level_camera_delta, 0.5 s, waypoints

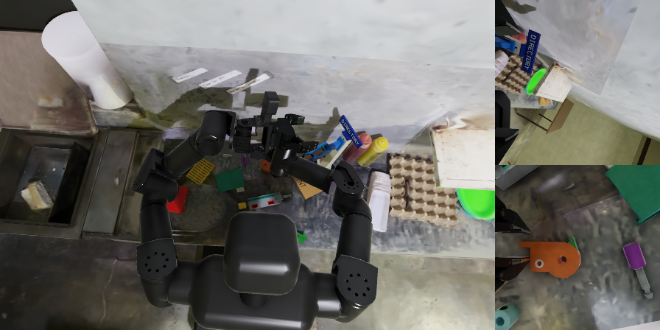R 151 1253 426, 1 100 1, 32 -1 95, 29. L 208 760 382, 98 14 14, 18 -42 -89, 107. Camera 1284, 1 94 34, 100 -1 0

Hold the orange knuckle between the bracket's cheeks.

R500516498500500501471 L500500500
